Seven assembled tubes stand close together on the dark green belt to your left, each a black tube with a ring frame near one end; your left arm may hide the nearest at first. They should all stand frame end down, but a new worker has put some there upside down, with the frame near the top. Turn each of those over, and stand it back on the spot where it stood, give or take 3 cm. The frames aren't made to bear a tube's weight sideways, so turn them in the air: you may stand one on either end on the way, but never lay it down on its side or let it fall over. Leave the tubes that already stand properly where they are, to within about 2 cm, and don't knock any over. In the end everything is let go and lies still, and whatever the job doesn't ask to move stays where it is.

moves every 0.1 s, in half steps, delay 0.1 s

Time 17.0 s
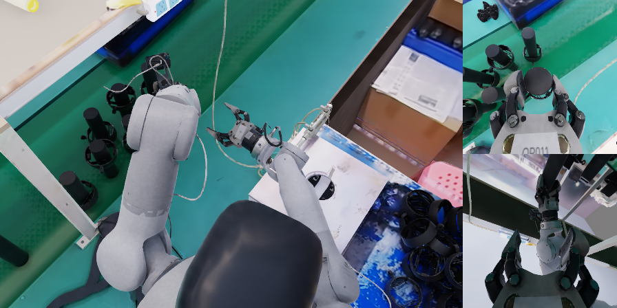C560 R483722417422499563446552434083e553731301 L442736455469557576593500538052e465643351

R504508500572500441500 L468576544500474500490
R504508500572500441500 L485570521498488501490
R504510500570500439500 L497562507
R505508497570498439500 L503542501
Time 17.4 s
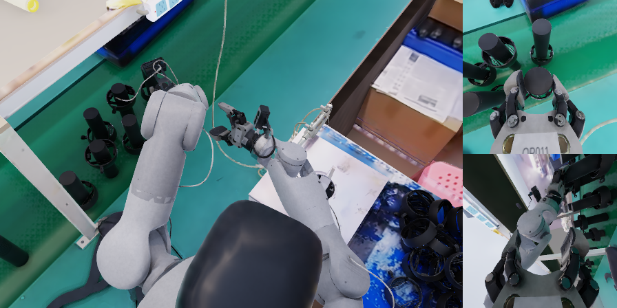C560 R482722418423499563479595477083e557725302 L436750462456557569585501553052e467656363

R507508496569498440500 L500528500
R508508497569500440500 L501512502
R508508497570500439500 L501504502
R505510497570498439500
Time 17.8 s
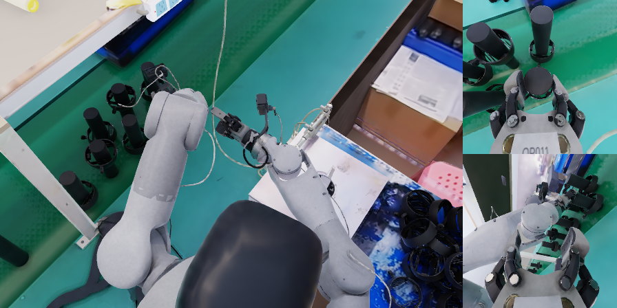C560 R482722418423499564523593529083e559719303 L436755462456558569585501553052e467659366

R508512497568498439500e507480500
R508512497568500439500e507480500
R505504497568500443500
R507512496569498440500
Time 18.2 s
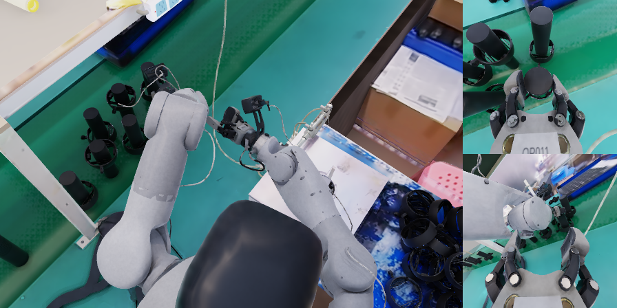C560 R482721418423498564556547568083e559715304 L436755462456557569585501553052e467659366

R507514496568498439500
R505516497536498463500
R509516499504500488500
R510514501
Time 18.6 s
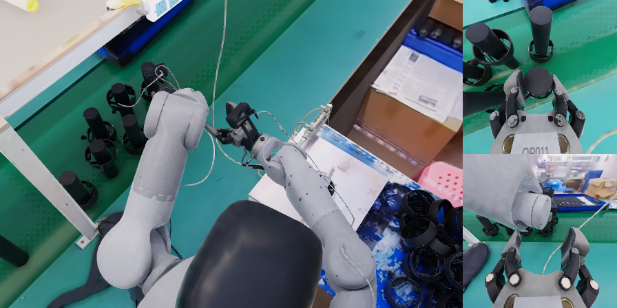C560 R482721417422498563563500578083e559709304 L437755462457558569585501553052e467659366

R512512500
R513512501
R515512502e506506499
R511508503
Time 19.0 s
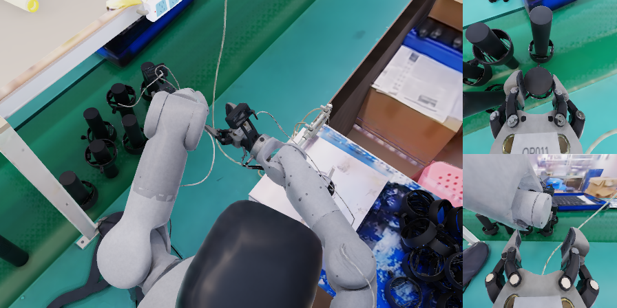C560 R482722417422499563563500578083e559709304 L437755462457558569585501553052e467659366

R506502501
hold
hold
hold
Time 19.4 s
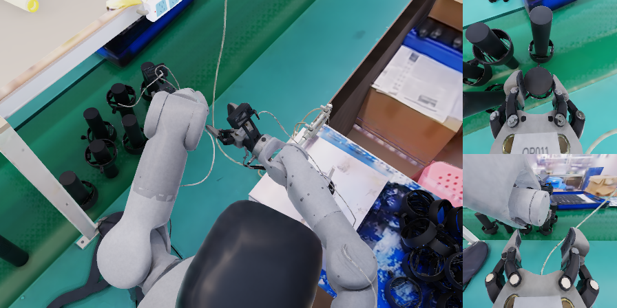C560 R483723417423500563563500577083e560710304 L437755462457558569585501553052e467659366

hold
hold
hold
hold
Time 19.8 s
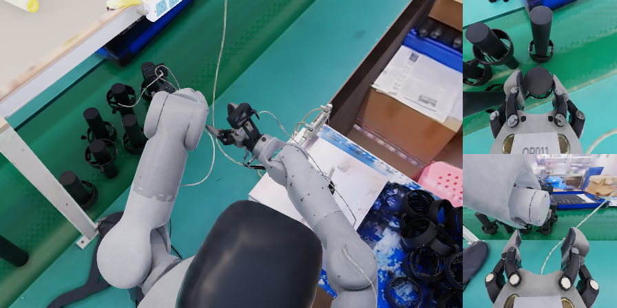C560 R483723417423500563563500577083e560710304 L437755462457558569585501553052e467659366

L500500500500500500527
L500500500500500500527
L500500500500500500522
L499500498500500500505
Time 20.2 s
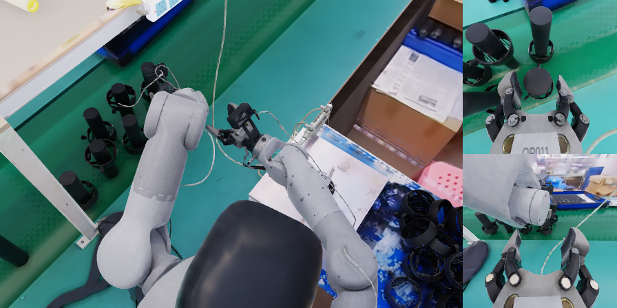C560 R483723417423500563563500577083e560710304 L437755462457557569585501553075e467659366

hold
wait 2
L501486497
L502472496
L502436496
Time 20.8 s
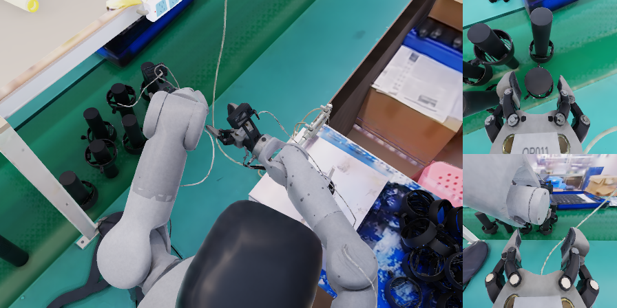C560 R483723417423500563563500577083e560710304 L437753462457558569585500553077e467658365

L500406493
L453420508503508501500
L407452521503516501500
L368490519499514498507
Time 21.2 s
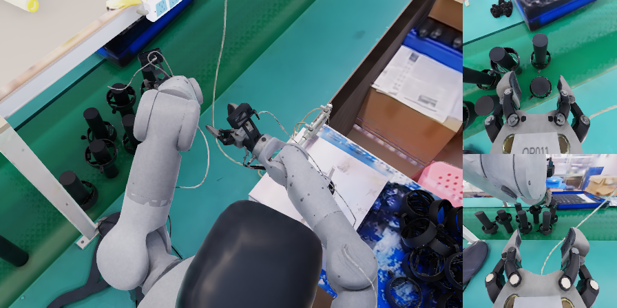C560 R483723417423500563563500577083e560710304 L432739463461557572588500547077e463650360

L367504525499514498507
L376510524500514500507
L386508522501514502500
L419506513499508503500
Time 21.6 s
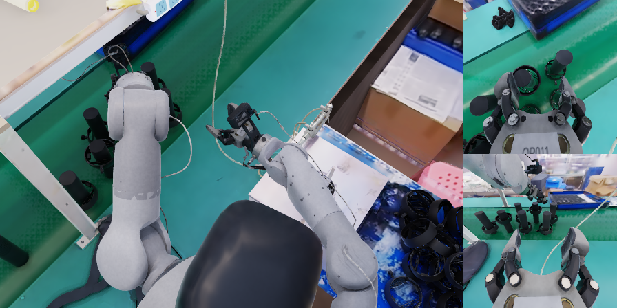C560 R483723417423500563563500577083e560710304 L408739469471557577593499536086e449651364

L446504508498504501500
L481500507
L489500502
hold
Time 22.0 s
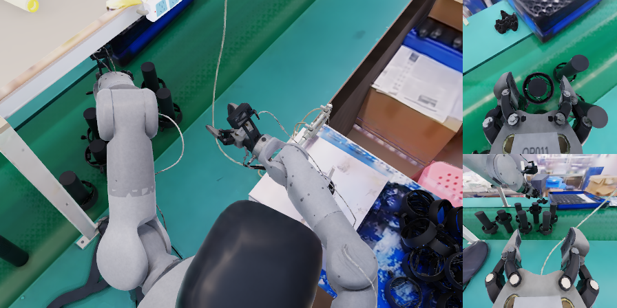C560 R483723417423500563563500577083e560710304 L399740470473558577594500533086e443654366

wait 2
L499514498
L500528496
L501554490500500500495
L502574485500500500495
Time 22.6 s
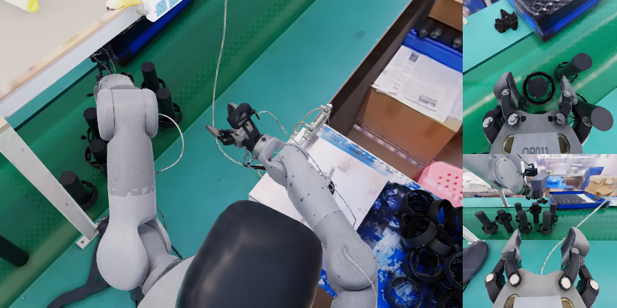C560 R483723417423500563563500577083e560710304 L399743470473557578595500533086e443656367

L500566486497498499495
L501548490
L501520497
L501508497
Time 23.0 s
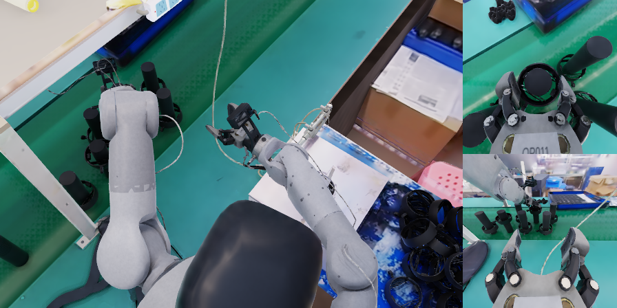C560 R483723417423500563563500577083e560710304 L399754468473558577594500533081e442661370

L500500500502500499460
L500500500502500499460
L502502499500500500460
L502500499500500500460
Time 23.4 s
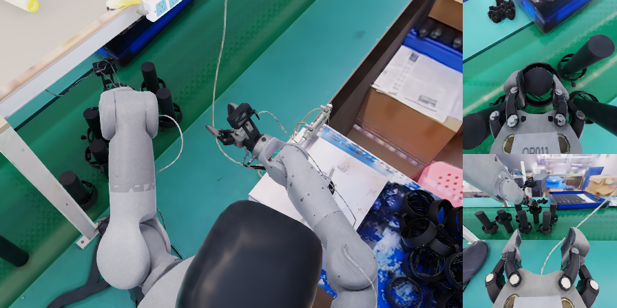C560 R483723417423500563563500577083e560710304 L399755468473557577594500533052e442661371

L502500499500500500460
L500500500500500500460
L500486500
L500470500
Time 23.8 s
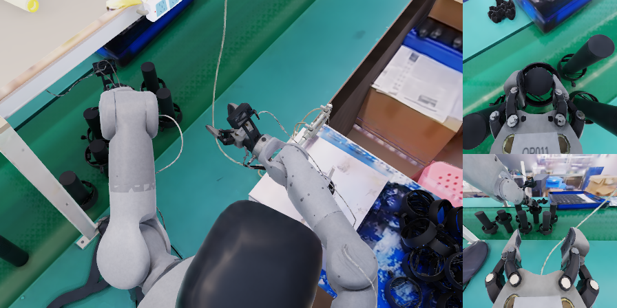C560 R483723417423500563563500577083e560710304 L399755468473558577594500533052e442660370

L501426497509500504490
L502390496519500507490
L504366491527500509490
L505358485531500511490
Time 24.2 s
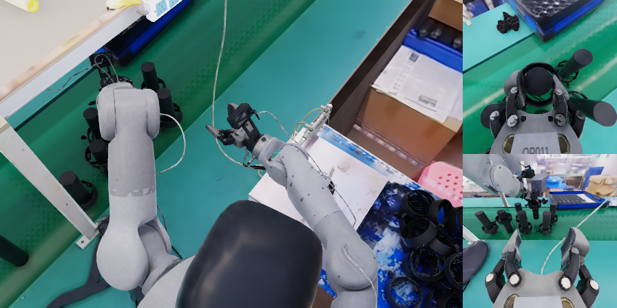C560 R483723417423500563563500577083e560710304 L399740466471551581594500533052e445652365

L504356481532500513490
L507356481534500512490
L540380470527512509490
L573404459520522506490
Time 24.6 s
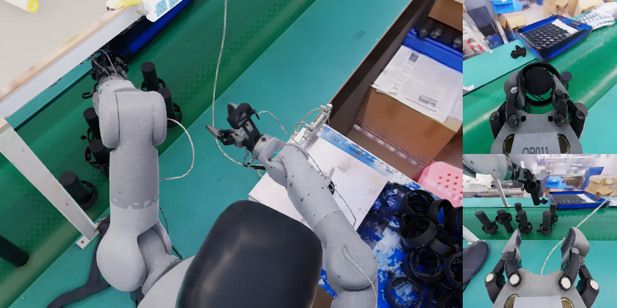C560 R483723417423500563563500577083e560710304 L402712462470530591595501532052e451641353

L600448449511530503490
L614478448504534500490
L622494447502536499490
L628492448502538499490
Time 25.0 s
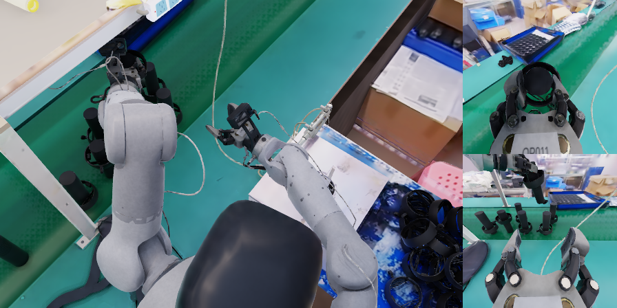C560 R483723417423500563563500577083e560710304 L423704452490523597600501510052e457634340

L626492445497536499490
L623490444494536501490
L625488443480538506490
L624486441463536509490
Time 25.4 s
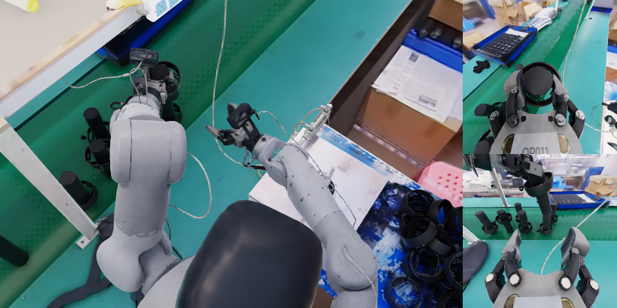C560 R483723417423500563563500577083e560710304 L450705440516530594598501482052e462631328

L614474448466534510490
L609468455473532510490
L575476469481522507490
L551478484490516504490
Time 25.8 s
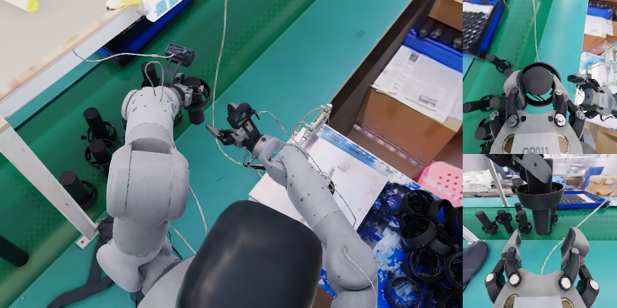C560 R483723417423500563563500577083e560710304 L471704429533555577592501460052e464628314

L523486495497508499490e481494493
L510488501e483496496
L502492503
L502494503
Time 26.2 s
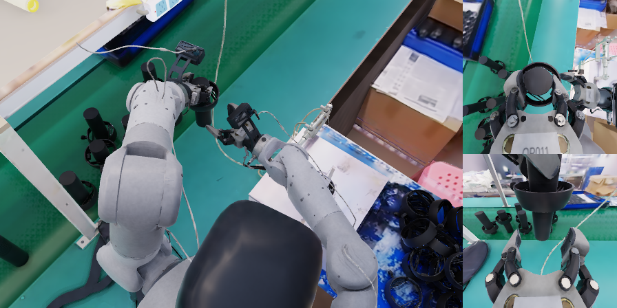C560 R483723417423500563563500577083e560710304 L476702427536558573590500456052e462628312

L500494504
L500494504
L499494503
L499496503
hold
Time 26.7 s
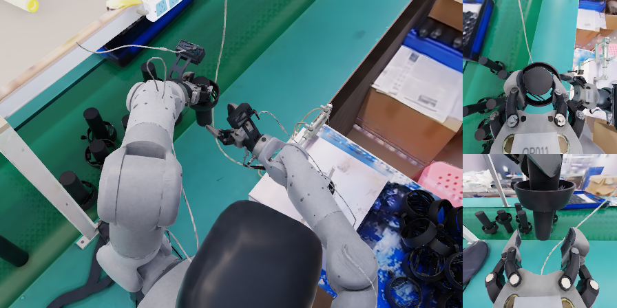C560 R483723417423500563563500577083e560710304 L476702427537557573590500455052e462628312

hold
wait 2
L511500491500506500490
L522500482500514500490
L543500466500526500490
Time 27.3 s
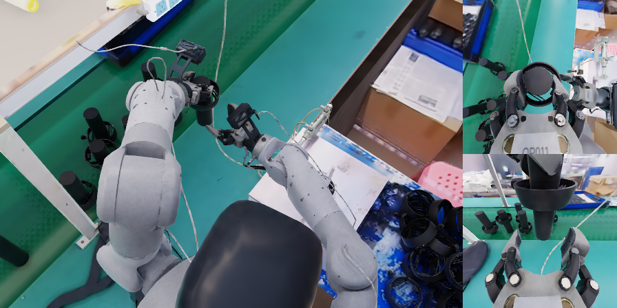C560 R483723417423500563563500577083e560710304 L477701427539557572588500453052e461628311

L558502457500534500490
L548502463499528498490e469494496
L533502474499520498490e468494499
L518498487499510498490
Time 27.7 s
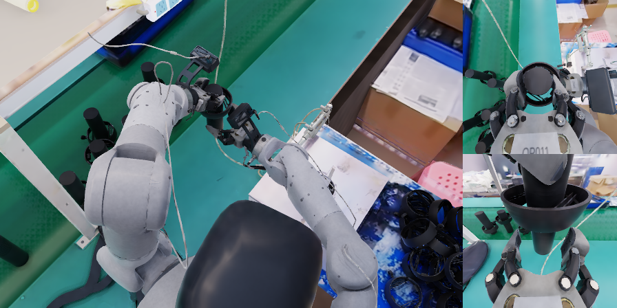C560 R483723417423500563563500577083e560710304 L486702420552557563577501436052e458627310

L508500495
R500500500500500500460
R500500500500500500460
R500500500500500500460 L503500498
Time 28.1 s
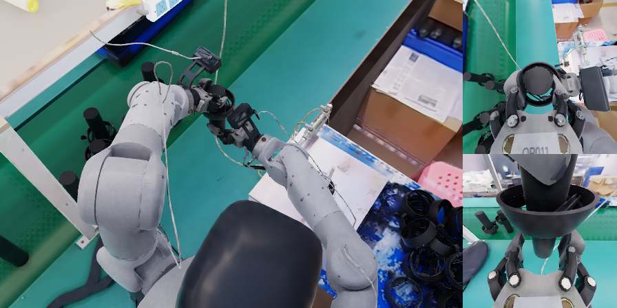C560 R483723417423500563563500577061e560710304 L487702419554557562575500434052e456627310

R497500499500498500460 L503500498
R497500499500498500460
R494500499500500500460
R494500499500500500460
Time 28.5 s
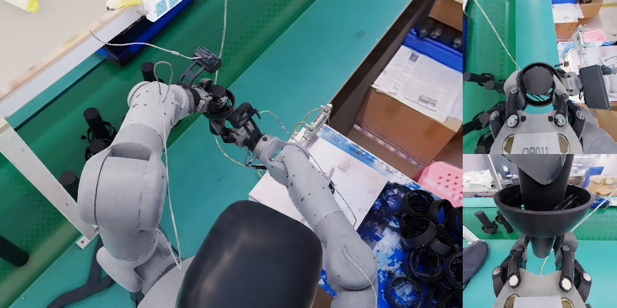C560 R484723418423500563563500577048e560710304 L487701419554557562575500434052e456627310

R496500498
hold
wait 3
L502500499500500500523
L502500499500500500523
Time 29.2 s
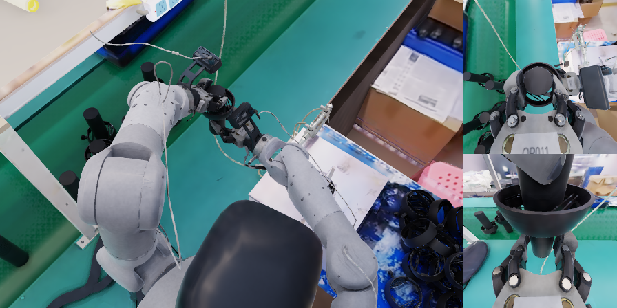C560 R484723418423500563563500577048e560710304 L488701419554557562575500434053e456627310

L502500499500500500519
R509498506 L494502501
R510498505 L490488499
R508500505 L488476496
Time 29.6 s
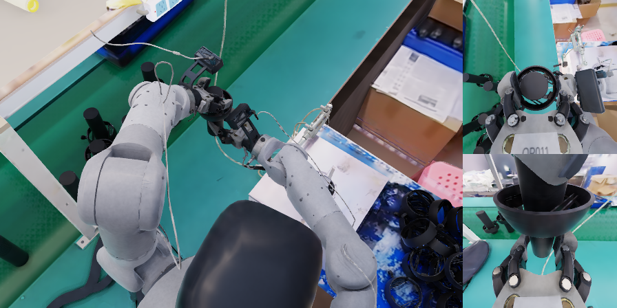C560 R482723417422500563563500578048e560710304 L488701418554557561575500434074e456627310

R504500502466500528490 L491466494
R504498502432500557490 L492466495e475498478
R503494501421502566490 L494478499e474498488
R504494502419502567490e497550495 L500490500
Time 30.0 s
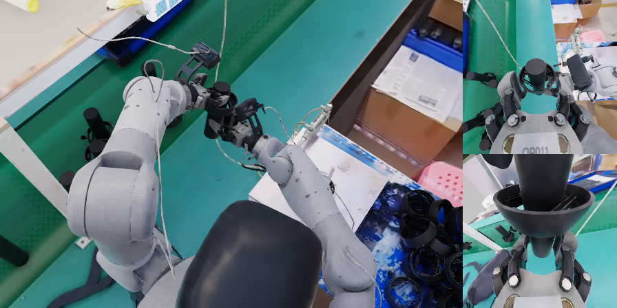C560 R483724417422501563558541570048e559714304 L487695417554557562575500434074e454626306

R502494499420500569490e491552494
R502490499420502572490
R499492498420500569490
R495492496422498568490
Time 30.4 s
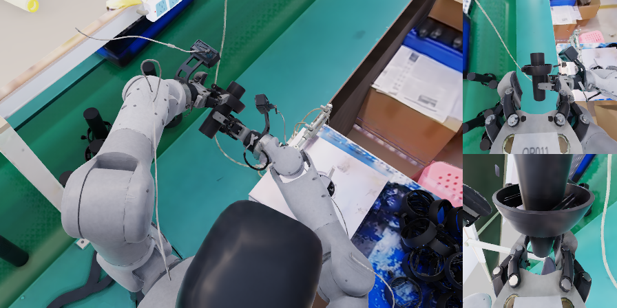C560 R484724418423502564524594526048e558723302 L487695417554557562575500434074e452626305

R494492499422500568490
R494492499422500568490
R493492497422500568490 L503516505e491498513
R496490498421500571490 L508532509e497498525
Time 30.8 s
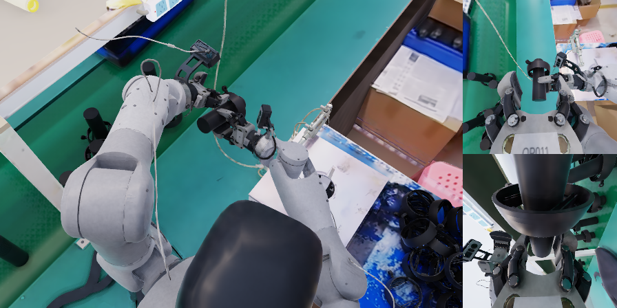C560 R484725418423502563476591467048e555729302 L487695417554557562575500434074e452626306

R495488496421500571490 L513542509498502501506
R495488496423500569490 L511544510498500501506
R495486496423500569490 L506528506
R496486498421500571490 L502514499
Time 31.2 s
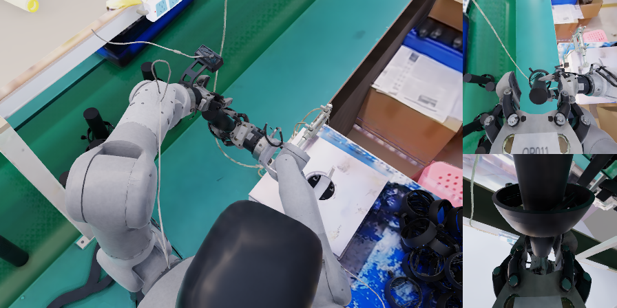C560 R484725418423503563441535427048e548735300 L489702420554557562575501434079e453626311

R496484498457500544490
R497486499492500514490
R497492499
R497492499
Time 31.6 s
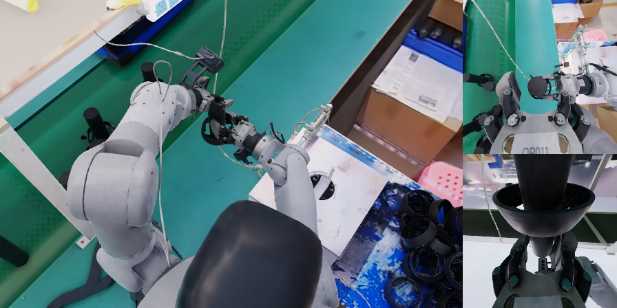C560 R484724417423501563437500423048e543738300 L489702420554557562575500434079e453626312

R497492499
R496492498
R497494499
R497496499
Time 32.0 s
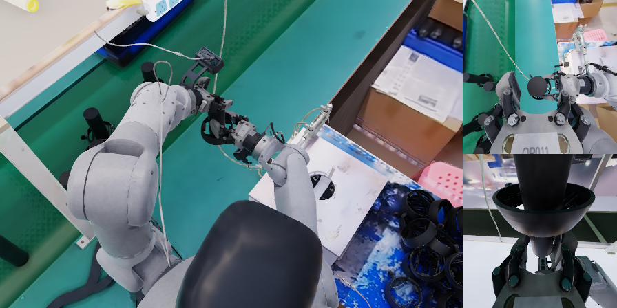C560 R483724417422500563437500422048e543738300 L489703419554557562575500434079e453626312

hold
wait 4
L500510500
L497520499
L492542495
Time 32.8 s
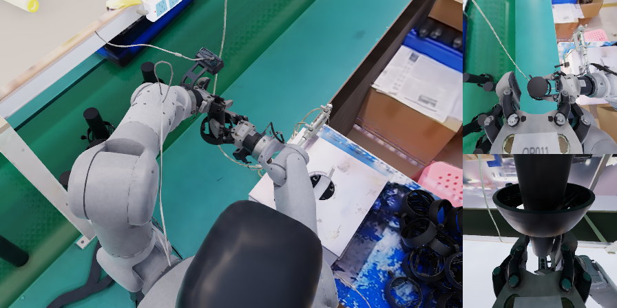C560 R483723417422500563437500422048e543738300 L489704420554557562575500434079e453626313

L490556495
L490550495
L493534497
L497516499
